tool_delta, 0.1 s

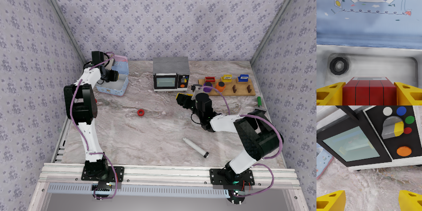R 117 784 548, -43 32 84, 84 49 24, 53. L -301 811 717, 9 81 58, 98 2 -19, 46. Camera 906, -2 85 53, 100 2 0

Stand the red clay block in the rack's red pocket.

R496488488515483517506 L525519461492521517488
